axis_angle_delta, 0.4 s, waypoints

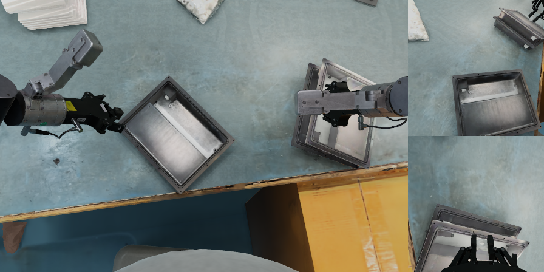R 493 -239 128, 29 30 -91, 92 16 35, 17. L 418 181 128, 33 -59 -74, -75 -64 18, 0. Camera 145 19 855, 32 -2 -95, 11 -99 6

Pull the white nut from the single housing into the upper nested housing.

right position: 0.7 -5.1 -2.1; rotation: 0.33 0.24 -0.91 9.3; gripper: 0.0
left position: 0.1 0.0 0.2; rotation: -0.42 -0.90 0.07 0.6
